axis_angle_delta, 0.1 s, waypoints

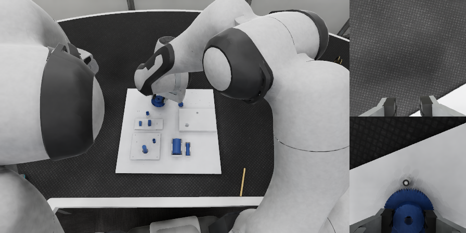R 542 -1 38, -8 18 -98, -49 -87 -12, 32. L 502 270 172, 0 0 -100, 81 -59 0, 24. Camera -11 13 809, 51 -8 -86, -14 -99 0

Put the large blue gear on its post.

right position: 0.0 0.1 0.1; rotation: -0.89 -0.45 -0.01 3.4; gripper: 2.1
left position: 0.0 0.0 0.0; rotation: -0.37 -0.43 -0.83 0.3; gripper: 2.5
